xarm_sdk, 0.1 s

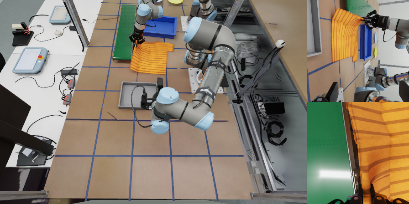R 573 105 121, 20 -2 -98, -97 12 -20, 12. L 407 640 311, -1 -94 -34, 0 -34 94, 88. Camera 469 1155 1027, -4 -49 -87, -100 1 4
right.set_servo_cartesian([572.5, 104.6, 120.7, -168.2, 0.3, -96.8])
right.set_gripper_position(115)
left.set_servo_cartesian([406.6, 640.1, 311.0, 110.1, 0.0, -0.4])
left.set_gripper_position(850)

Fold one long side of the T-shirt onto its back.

right.set_servo_cartesian([576.5, 105.4, 116.8, -168.3, 0.2, -96.7])
right.set_gripper_position(5)
left.set_servo_cartesian([406.7, 640.1, 311.0, 110.0, 0.0, -0.4])
